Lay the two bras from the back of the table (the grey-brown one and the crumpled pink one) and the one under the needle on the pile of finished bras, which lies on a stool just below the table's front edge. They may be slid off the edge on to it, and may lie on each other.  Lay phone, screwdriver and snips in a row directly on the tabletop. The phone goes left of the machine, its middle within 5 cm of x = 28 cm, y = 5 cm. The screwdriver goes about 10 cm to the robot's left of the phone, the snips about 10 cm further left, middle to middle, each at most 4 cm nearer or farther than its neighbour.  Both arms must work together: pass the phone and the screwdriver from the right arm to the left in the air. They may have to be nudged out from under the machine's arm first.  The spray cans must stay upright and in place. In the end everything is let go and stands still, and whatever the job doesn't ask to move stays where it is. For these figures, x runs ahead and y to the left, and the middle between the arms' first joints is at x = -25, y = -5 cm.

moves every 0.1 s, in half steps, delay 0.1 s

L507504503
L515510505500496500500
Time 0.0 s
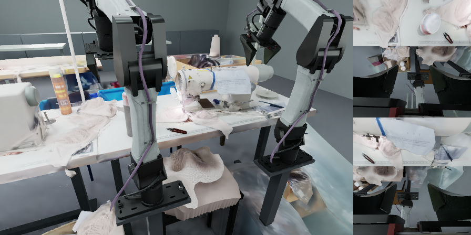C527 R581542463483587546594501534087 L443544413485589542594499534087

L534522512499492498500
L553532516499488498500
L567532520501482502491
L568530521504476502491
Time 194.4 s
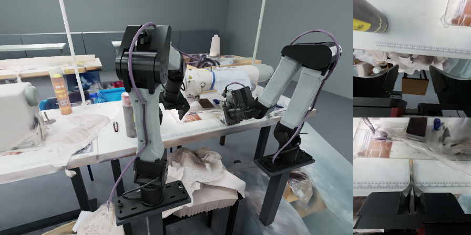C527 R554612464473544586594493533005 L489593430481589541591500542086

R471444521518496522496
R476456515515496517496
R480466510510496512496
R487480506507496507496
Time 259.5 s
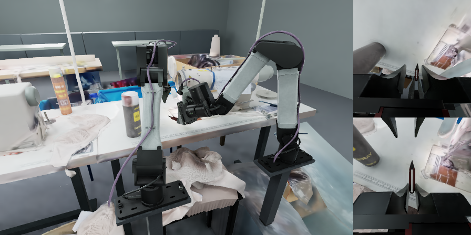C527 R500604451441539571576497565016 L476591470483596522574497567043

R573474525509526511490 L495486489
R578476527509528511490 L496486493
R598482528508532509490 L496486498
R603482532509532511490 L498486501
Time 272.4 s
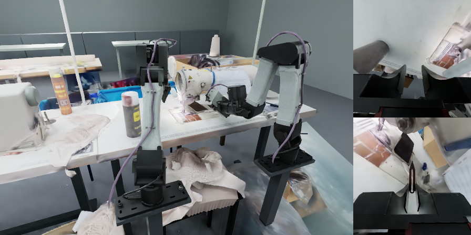C527 R550604482462528588555430546016 L475589468480596520574501568043

R503504463478524552490
R502502466478524552490
R505500466478524552490
R504500465479524553490
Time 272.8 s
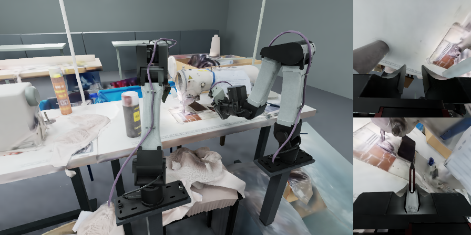C527 R548605477463528589574452546016 L475589468480596520574501568043

R504502465480524550490
R506502472484520538490
R507500477485518533490
R508498479487516532490
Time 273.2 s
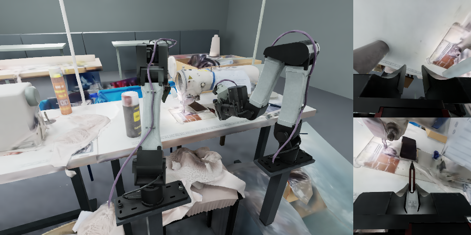C527 R547605474464529589586474543016 L475589468480596520574501568043

R507500474487516532490
R506500472485516533490
R505500473485518533490
R509498480492514524490
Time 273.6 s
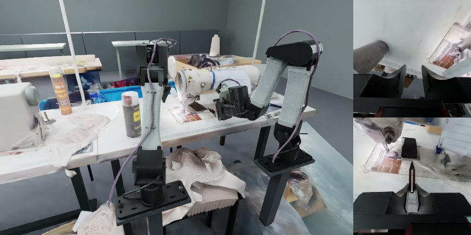C527 R545605471465529589591490539016 L475589468480596520574501568043

R512500485495512515490
R515502490497508507490
R512498493500506504490
R512496493501506502490
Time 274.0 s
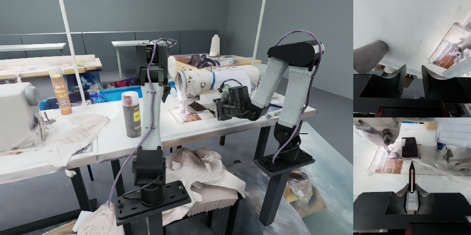C527 R545606470466529589593499536016 L475589468480596520574501568043

R512496493
R510494496
R506492499
R504496500
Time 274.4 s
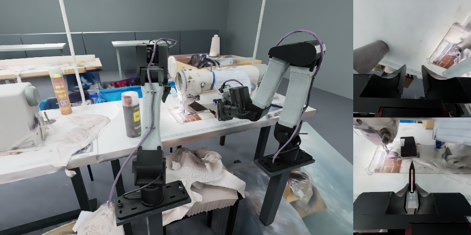C527 R546606469467529590594499535016 L475589468480596520574501568043

hold
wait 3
R499498503503496493490
R501498506506494487490
R503496512512490474490
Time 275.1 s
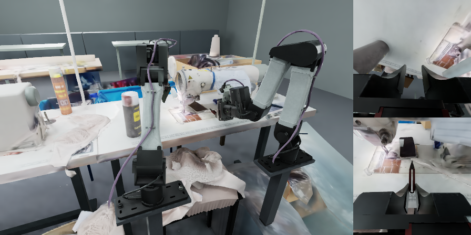C527 R547605469468529590594498534016 L475589468480596520574501568043

R507494519516486462490
R509494525521482454490
R505492530523480450490
R502492534525478449490
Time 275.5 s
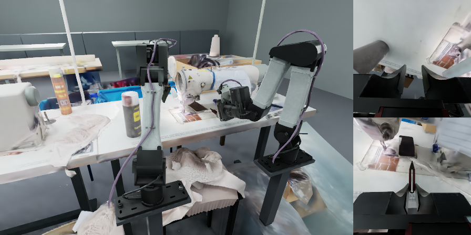C527 R549605470468529590591481538016 L475589468480596520574501568043

R499488536525476449490
R495482536528474450490
R493480538528474450490
R491482539528474450490
